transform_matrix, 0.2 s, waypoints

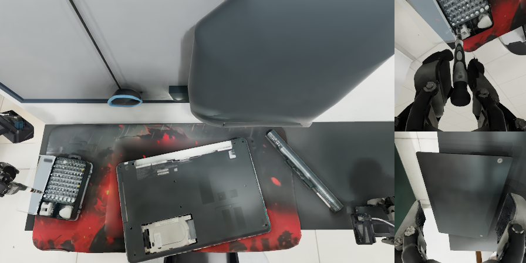R 195 -470 4, 0 -1 -100, 100 4 0, 91. L 264 398 198, -7 -4 -100, -55 -83 8, 16. Camera 187 9 760, 33 1 -94, 0 -100 -1
right matrix: -0.045 0.999 -0.005 0.195 0.999 0.045 -0.007 -0.470 -0.007 -0.005 -1.000 0.004; gripper: 0.091
left matrix: 0.833 -0.548 -0.072 0.264 -0.551 -0.833 -0.044 0.398 -0.036 0.077 -0.996 0.198; gripper: 0.016

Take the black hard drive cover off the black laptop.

right matrix: -0.048 0.999 -0.011 0.194 0.999 0.048 -0.008 -0.467 -0.007 -0.012 -1.000 0.016; gripper: 0.092
left matrix: 0.833 -0.548 -0.074 0.264 -0.552 -0.833 -0.044 0.399 -0.037 0.077 -0.996 0.198; gripper: 0.000
